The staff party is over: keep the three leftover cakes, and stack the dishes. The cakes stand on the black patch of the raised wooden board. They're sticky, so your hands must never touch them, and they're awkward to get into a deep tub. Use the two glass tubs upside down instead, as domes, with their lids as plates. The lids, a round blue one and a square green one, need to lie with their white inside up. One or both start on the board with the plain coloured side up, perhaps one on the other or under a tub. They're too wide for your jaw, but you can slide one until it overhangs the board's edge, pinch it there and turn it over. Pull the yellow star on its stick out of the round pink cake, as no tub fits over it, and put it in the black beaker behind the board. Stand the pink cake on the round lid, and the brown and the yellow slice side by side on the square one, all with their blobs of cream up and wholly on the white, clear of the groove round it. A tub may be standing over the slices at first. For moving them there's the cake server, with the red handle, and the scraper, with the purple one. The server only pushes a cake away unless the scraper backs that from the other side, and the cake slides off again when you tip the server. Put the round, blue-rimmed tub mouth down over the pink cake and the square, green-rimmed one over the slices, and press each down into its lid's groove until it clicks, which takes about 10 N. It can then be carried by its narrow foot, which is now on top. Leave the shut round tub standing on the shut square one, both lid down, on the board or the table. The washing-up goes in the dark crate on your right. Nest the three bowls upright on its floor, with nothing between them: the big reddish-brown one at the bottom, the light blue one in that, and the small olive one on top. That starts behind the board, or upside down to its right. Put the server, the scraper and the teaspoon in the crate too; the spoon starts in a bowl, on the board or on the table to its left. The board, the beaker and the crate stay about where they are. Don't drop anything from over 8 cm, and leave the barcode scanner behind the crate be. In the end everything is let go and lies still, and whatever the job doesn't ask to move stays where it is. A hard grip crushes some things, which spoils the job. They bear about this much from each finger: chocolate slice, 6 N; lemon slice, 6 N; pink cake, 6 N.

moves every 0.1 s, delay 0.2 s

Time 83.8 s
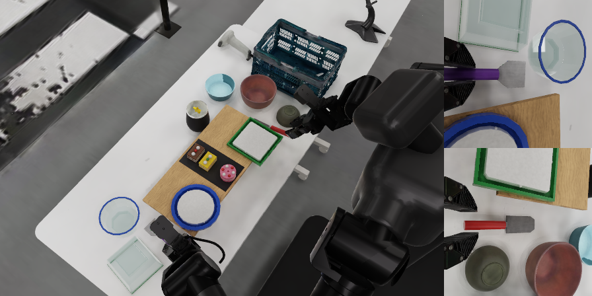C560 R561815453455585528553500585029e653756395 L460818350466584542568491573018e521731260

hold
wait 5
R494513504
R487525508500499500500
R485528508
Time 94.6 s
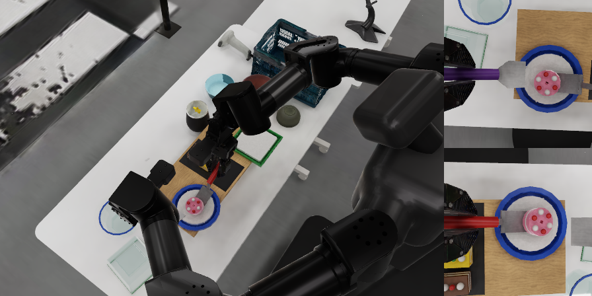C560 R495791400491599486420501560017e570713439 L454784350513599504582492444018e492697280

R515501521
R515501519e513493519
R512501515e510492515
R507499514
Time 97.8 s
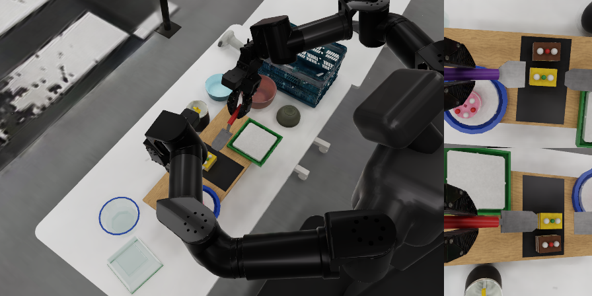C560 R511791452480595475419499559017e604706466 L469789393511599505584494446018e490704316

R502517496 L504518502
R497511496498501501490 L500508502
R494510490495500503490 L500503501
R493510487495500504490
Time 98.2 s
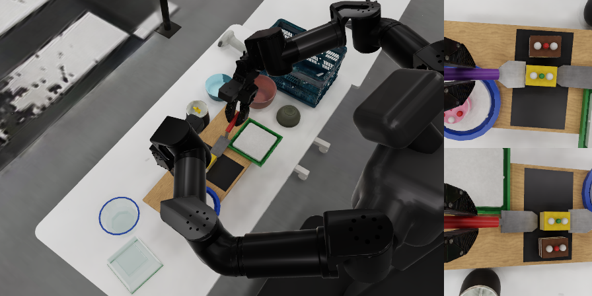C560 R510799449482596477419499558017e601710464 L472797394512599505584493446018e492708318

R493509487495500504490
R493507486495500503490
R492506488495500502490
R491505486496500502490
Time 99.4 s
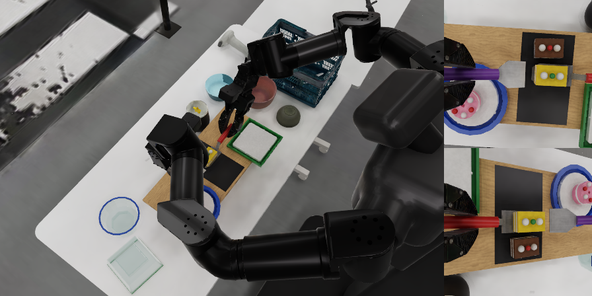C560 R504800440469587460419498559017e603716462 L469790391511599505584493446018e490705315

hold
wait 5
R514499506 L489498509
R528499512 L478496519500499499490
R536501516 L475495519500497500490
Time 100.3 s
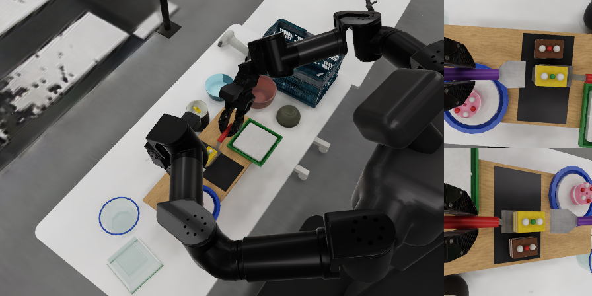C560 R505799440469586460419498558017e606715463 L469789392512599505583492445018e491704317

R535501513 L477496514500497501490
R535501512 L485498509
R535501513 L490498505
R535501513 L494499501
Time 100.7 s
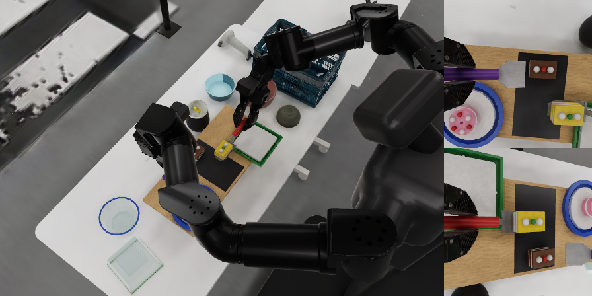C560 R520799446469586460419498559017e618712467 L461788399512599505584492447018e492703325

R535502513 L497500501
R536502513
R536503513500501499490
R536502513
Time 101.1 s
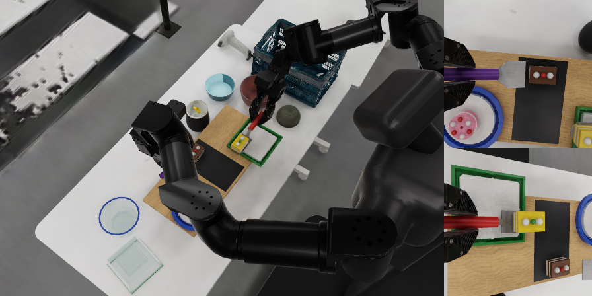C560 R534799452469586460419498559017e631708469 L460787400512599505585492447018e493703327

R536502513
R530503510503500497490
R523504507506500495490
R510496498509500493490
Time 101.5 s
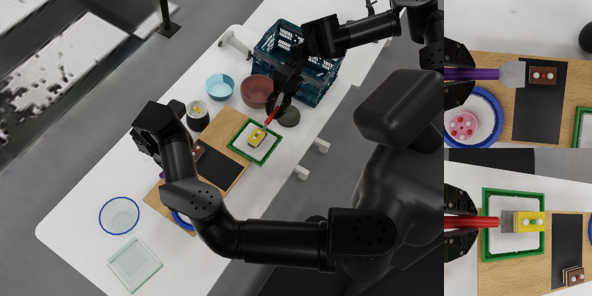C560 R547799458471588462420499560017e640705469 L460787400512599505585492447018e493703327

R502491496512500492490e493502501
R495488492510499494490e489504501
R495489492507499495490
R497490495507499495490
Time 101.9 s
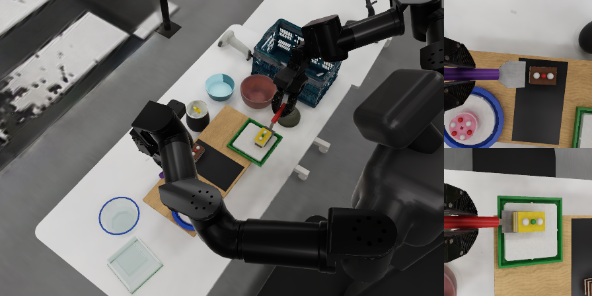C560 R549797457480595475420499560017e640703469 L460788400512599505585493447018e493703327

R497491495507500496490
R500492497506500496490
R501492500506499495490
R504494505505499496490
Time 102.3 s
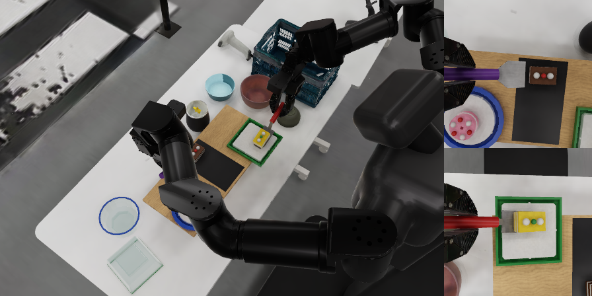C560 R549793456487598484420499560017e635704470 L460788400512599505585492447018e493703327

R506496507504500497490
R512499515503501498490
R513500518
R516501521
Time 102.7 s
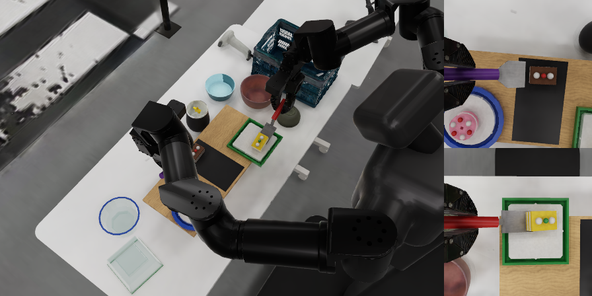C560 R550791459491599490419499559017e634702470 L460788400512599505585492447018e493703327

R516501520
R513501516
R510502512
R506502506
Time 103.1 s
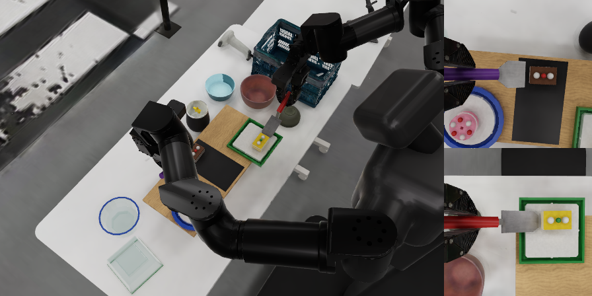C560 R556790466491599490419498559017e639700470 L460788400512599505585492447018e493703327

R505502503
R503502500
R503502500
R503502500
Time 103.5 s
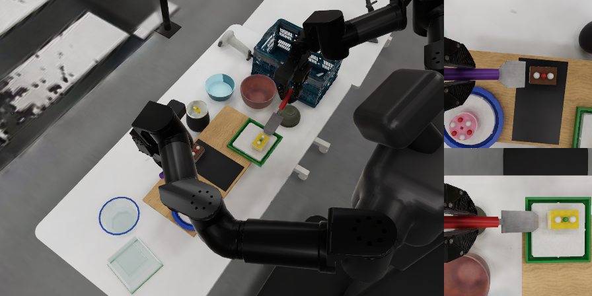C560 R557790467491599490419499559017e641699470 L460788400512599505585492447018e493703327

R503502500
R502502500
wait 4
R493479501498499501490
R486458501497499502490
R468464502498499504490
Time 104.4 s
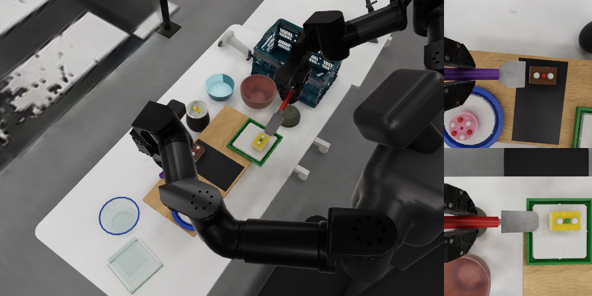C560 R558789467493599488419501559017e640699470 L460788400512599505585492447018e493703327

R458484497498499504490
R450497492496499503490
R444497493496499503490
R443499494496499503490
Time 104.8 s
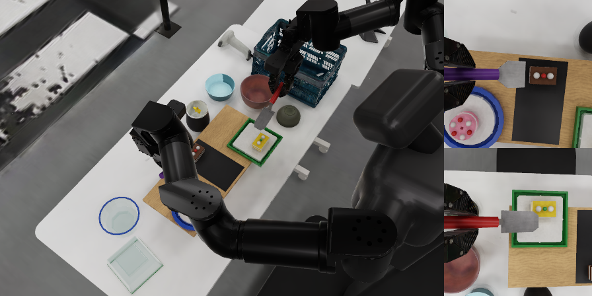C560 R542780466488598484418500558017e631699471 L460788400512599505585492447018e493703327

R445500494496500503490
R445507494496500503490e454518487
R444513494496499503490e452519482
R453520494496500502490
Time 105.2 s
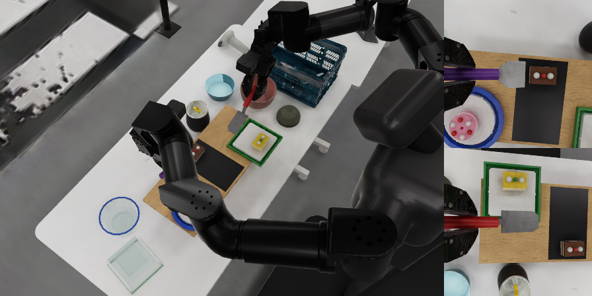C560 R519781463484597479417499556017e612705468 L460788400512599505585492447018e493703327

R461521496497500502490
R474515499
R484510500499501501490
R492504502
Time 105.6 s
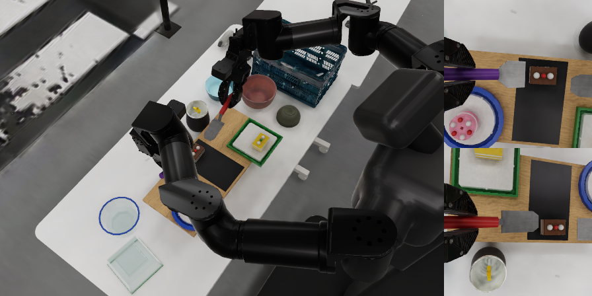C560 R503789460482595474416499555017e597710462 L460788400512599505585492447018e493703327

R497501500
R498499500
R498499500
R498499500
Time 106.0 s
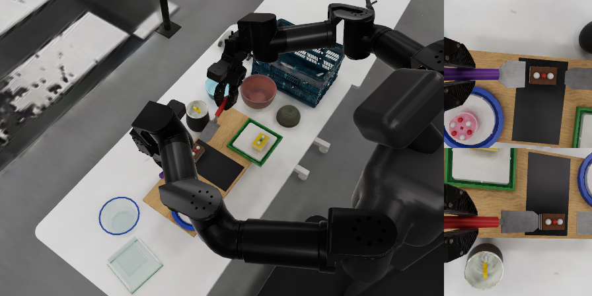C560 R501790461482595474417499556017e594711460 L460788400512599505585492447018e493704327

R498499500
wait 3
R498509498 L503513502500499500490
R497519497 L507526505
R499522496 L508525504
R501520498 L504517502
R500515498 L500508500
R501512498 L500503500
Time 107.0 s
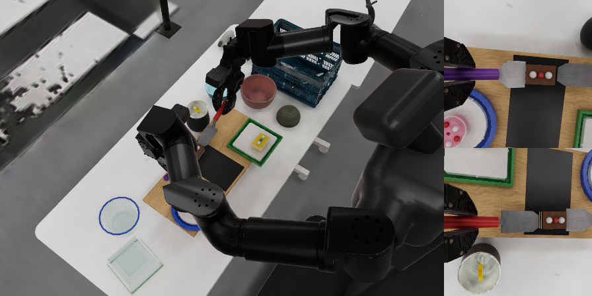C560 R499797460481595474417498556017e592714458 L462796402512599505585493448018e495707329

R497508494499499501490
R494506489498499501490
R492505486497500501490
R491505485497500502490
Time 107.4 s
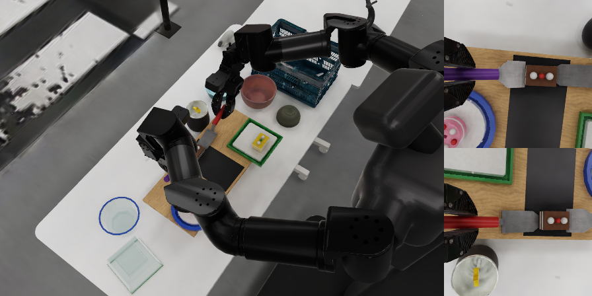C560 R498800458480594473417498555017e591716456 L462797402512599505585492448018e495708330

R492505486497500502490
R492505486496500502490
R492504486496500502490
R492504486497500502490
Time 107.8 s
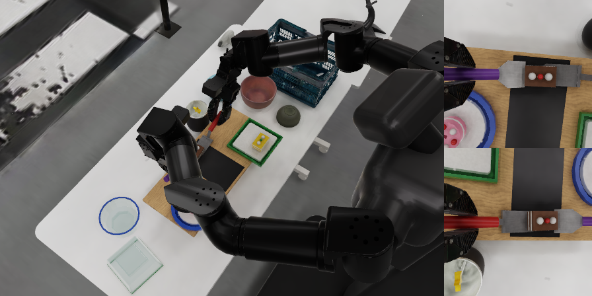C560 R494802452478592469417498555017e589717454 L462797402512599505585492448018e495708330

R495500492495500503490 L500494499
R499496498493500504490 L499489499
R502491504495501503490 L495481494
R503488503497501502490 L493477489
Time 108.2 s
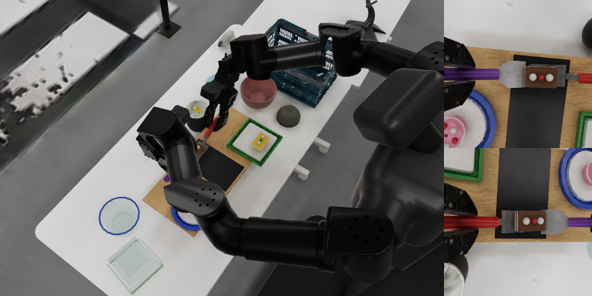C560 R492802448473589462416498555017e588719453 L462795401512599505585492448018e494707329

R501491499 L494485492
R501497499 L499494499
L502499501
hold
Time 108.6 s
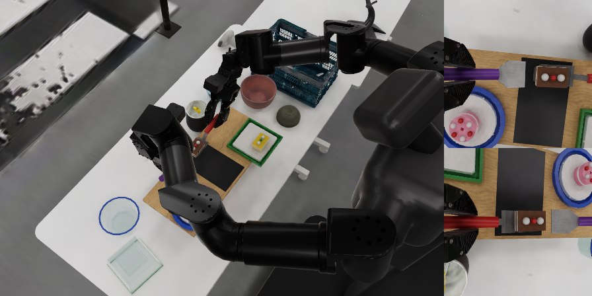C560 R492799449471587461417498556017e592719455 L460789399512599505585493448018e493704326

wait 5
R514500506
R529500511
R536501514
R534500510500501500490
R533499509
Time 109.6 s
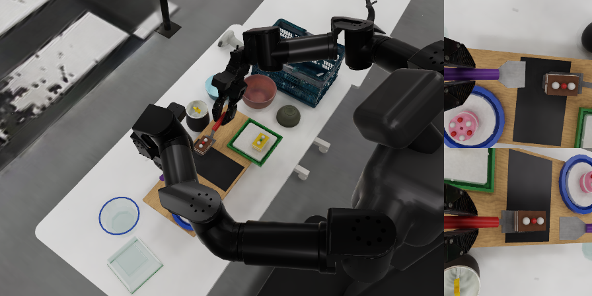C560 R502800453472587461417498556017e601718459 L460789399512599505585493448018e493704326

R534500512
R534500512500501500490
R534500511
R533500510
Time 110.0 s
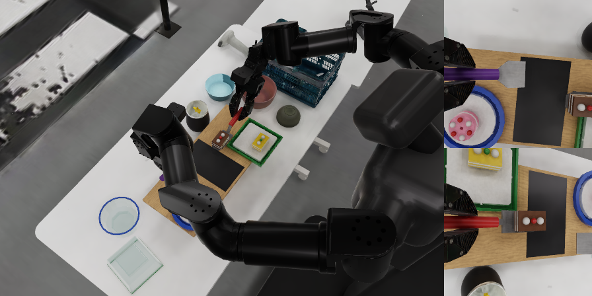C560 R517799457471587461418499557017e615717464 L460789399512599505585493448018e493704326

R534500511500501500490
R534500511
R534500512
R528500509503501499490e525495501
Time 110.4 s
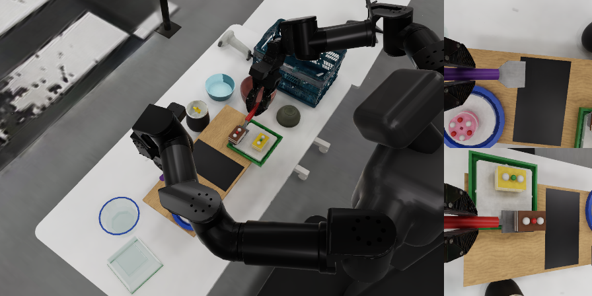C560 R531799462471587461419499558017e627714467 L460789399512599505585493448018e493704326

R522501507505501497490e518496500
R508495498508500495490
R500491496512500492490
R493487491510498494490
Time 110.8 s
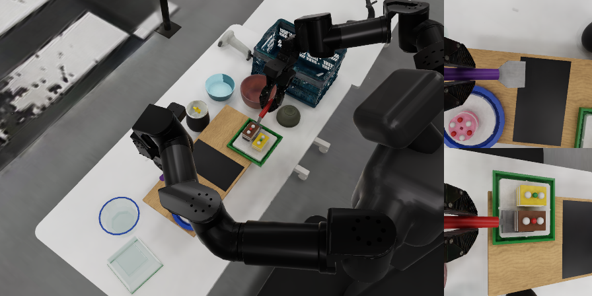C560 R541799465476592468420499560017e634712468 L460789399512599505585493448018e493704326

R493488491508498495490
R497491495507500495490
R496491494506499496490
R498492498507499496490
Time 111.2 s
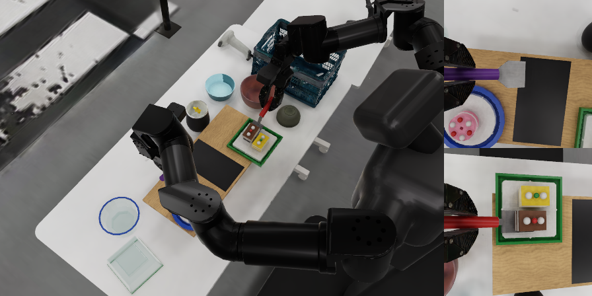C560 R539795463484597480420499559017e630710468 L460789399512599505585493448018e493704326

R499491500507499496490
R502493504505500496490
R504494507504500497490
R509497514
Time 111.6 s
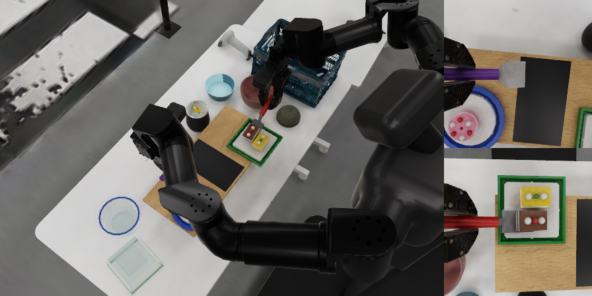C560 R540791463491599488419499559017e627709469 L460789399512599505585493448018e493704326

R512499518
R514500521
R513500520
R511500516
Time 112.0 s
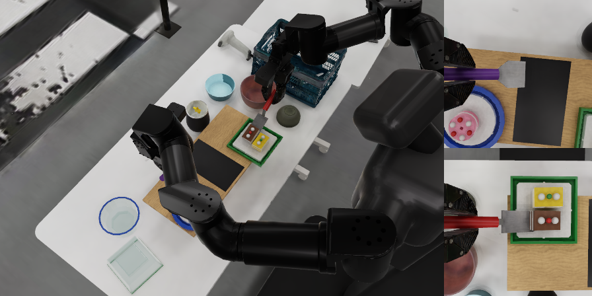C560 R544791469492599491419499559017e629707469 L460789399512599505585493448018e493704326

R508501512
R504501506
R501501503
hold
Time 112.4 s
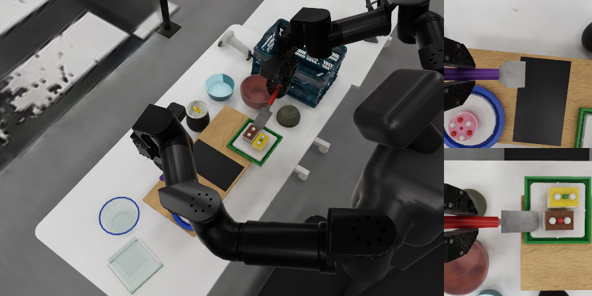C560 R548791474492599491419499559017e633705470 L460789399512599505585493448018e493704325

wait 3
R506488506500505501490 L508503503503491501490
R512476513500510501490 L516506507506482502490
R517478520500517502490 L522507508507480502490
R519485520500522502490 L523507509507480502490
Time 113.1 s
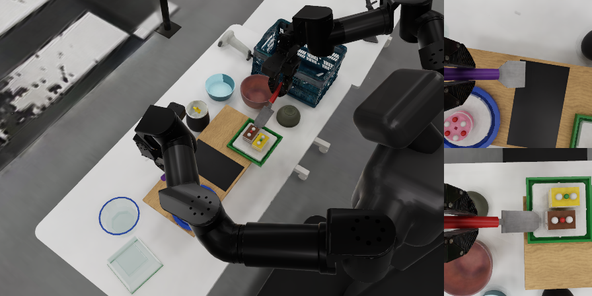C560 R551786477491599491424499565017e636704470 L462790400508599511592496460018e493707324

R523490521500523502490 L523506509507480502490
R522490520500522502490 L523507509507480501490
R523491521500523501490 L523506511508480501490
R522492521499522502490 L523507510508479501490
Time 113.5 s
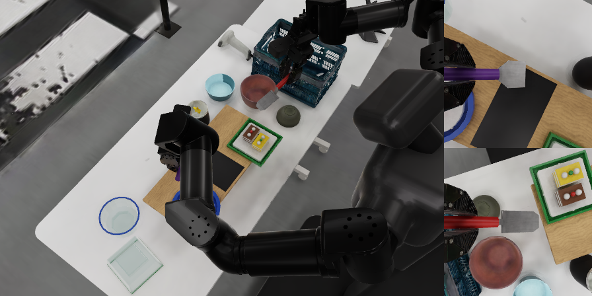C560 R559781485486599494449498586017e644700469 L470793403499598521599503490018e496716321

R522493522500522502490 L524507509508479501490
R523493524500523501490 L517504507508475503490
R523494522499523501490 L522506507509472503490e527538495
R524494524500524502490 L526506508510469502490e541552497
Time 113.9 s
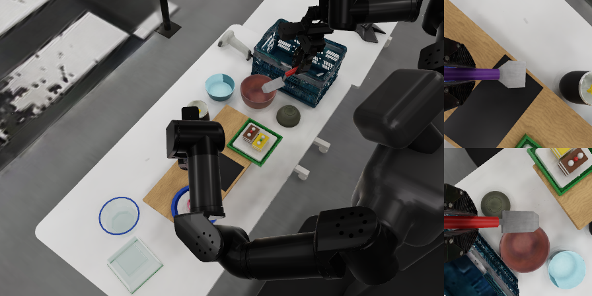C560 R568779492482598498480498598017e650697468 L477796407491595529599506512018e502727320

R524496524500524502490 L528507507510466502490e551557496
R525497524500523501490 L529508505510464502490e556556493
R525498524500523501490 L528510502510464501490e556551488
R525498524499524501490 L529512500509465501490e553543486
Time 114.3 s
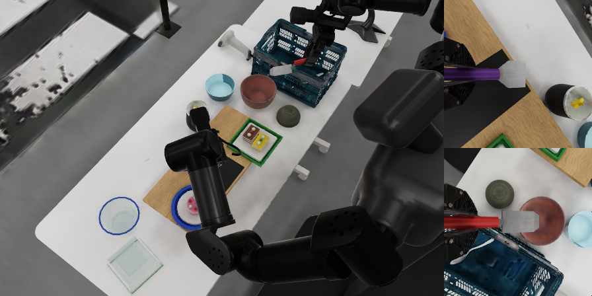C560 R578777501480598504514499599017e654694467 L484797412477591535591507540018e512739319

R523498522499521501490 L529513500508472500490e545531488
R520499520500518501490 L525510505507479501490
R514500514500512501490 L518516504505486501490
R510500509500507500490 L514523503503491500490
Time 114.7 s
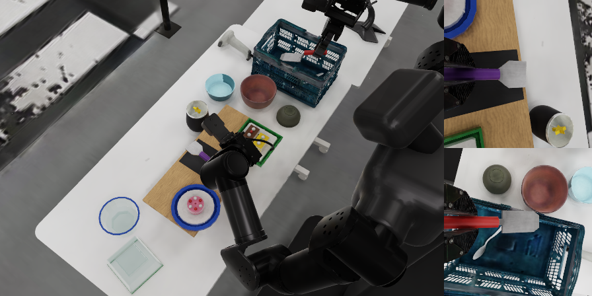C560 R586777509480597509543500590017e657691466 L493800413460586533566502576018e529752315

R505500504500503500490 L506522499501495500490e502502493
R502500502 L505519499e493498493
L498511497499500500517
L499504498499500500517
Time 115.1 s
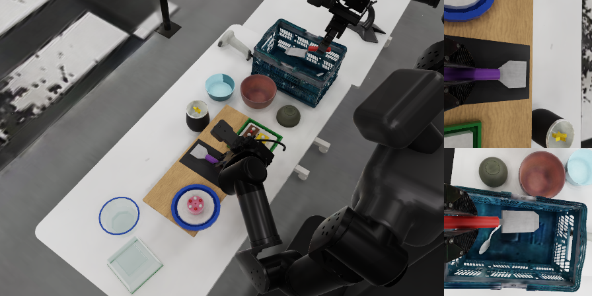C560 R589777511480597510548501588017e659690466 L497808414457584532559499581018e534755313

L498501498499500500515
L499502498499500500506
L499502498
L499502498
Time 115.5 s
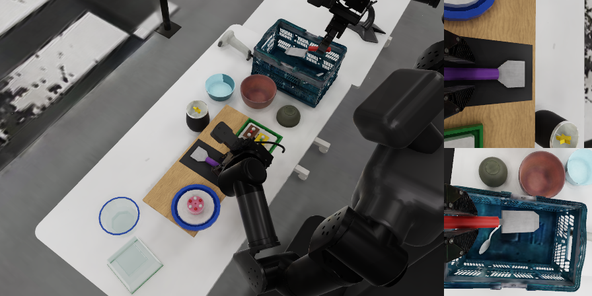C560 R589777511480597510548501588017e659690466 L497809414458585532560499580033e533754313

L499501498
hold
hold
hold
hold
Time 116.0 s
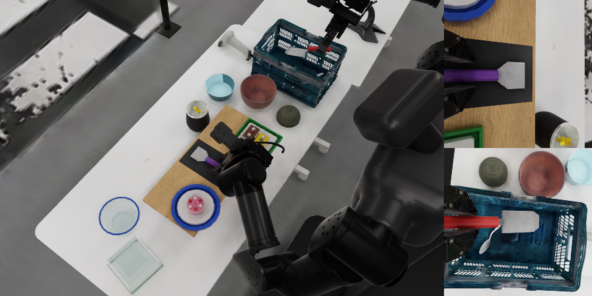C560 R589777511480597510548501588017e659690466 L497809413458585532559500580033e533754313

hold
L500491500
L500480500
L499473503
L499472504
L499482503e491496500
L499492503e492496498
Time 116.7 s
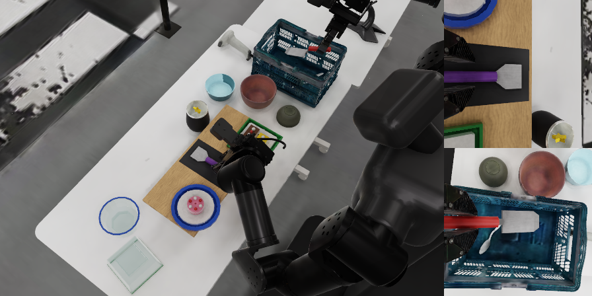C560 R589777511480597510548501588017e659690466 L497801413458585531559500580033e532754313

L498498501
L500498502
L500498502
L500498502
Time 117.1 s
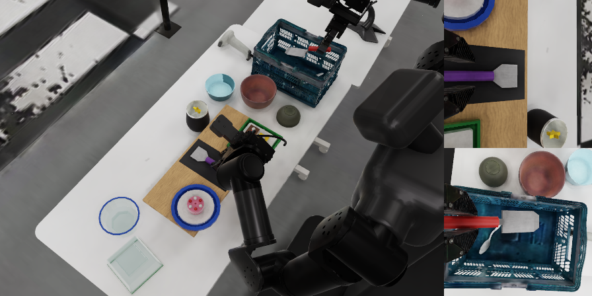C560 R589777511480597510548501588017e659690466 L496799413458585531559500580033e530753313

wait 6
R500520501500500498490 L478500486500501500514
R499541502500499495490 L456500471500502500514
R499553497499499496490 L438499461499501501523
R499551496 L442498465499502500517
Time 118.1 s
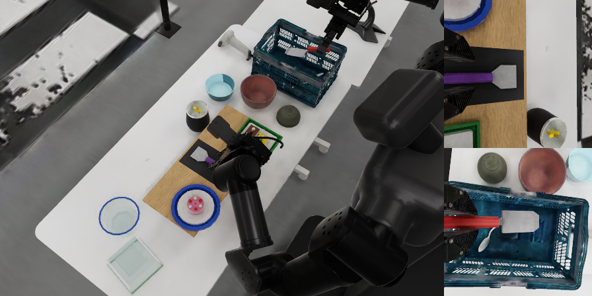C560 R589785513483598511548498588017e657694466 L489800408459585533561499579043e526751309

R502551499 L442499464499502501524
R502553497 L442499463499502501517
R502544497 L446500460499502500521
R502536497 L448500458499501500515
